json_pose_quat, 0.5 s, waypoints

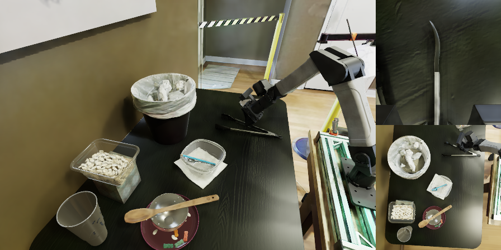R 383 -293 22, 58 -15 -80, -25 -97 0, 27. Camera 346 560 637, 33 -72 -61, -92 -39 -4
{"arm": {"position": [0.383, -0.293, 0.022], "rotation": [0.041, 0.941, -0.121, 0.313], "gripper": 0.027}}

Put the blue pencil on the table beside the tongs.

{"arm": {"position": [0.380, -0.280, 0.068], "rotation": [0.041, 0.941, -0.109, 0.317], "gripper": 0.025}}
